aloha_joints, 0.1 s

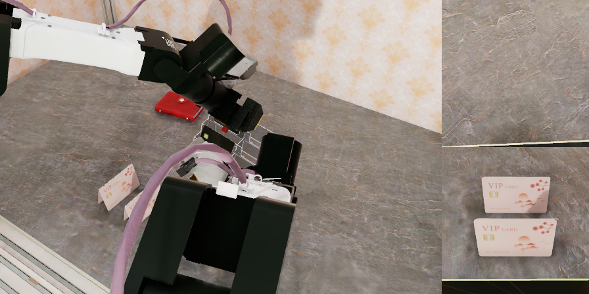R joints 15 80 37 -13 -58 -52, 236 -94 117, 6 90 -44, 100 -7 1, 85. L joints -37 129 110 -30 -21 -23, 482 -36 114, 68 -12 -72, -18 -98 -1, 92. Camera -122 -392 652, 62 40 -68, 54 -84 0
[-0.646, 2.252, 1.921, -0.528, -0.369, -0.393, 0.99, 0.267, 1.391, 0.639, -0.220, -1.012, -0.901, 0.91]

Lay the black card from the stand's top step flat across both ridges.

[-0.644, 2.251, 1.922, -0.530, -0.377, -0.405, 1.00, 0.267, 1.391, 0.639, -0.220, -1.010, -0.901, 0.88]
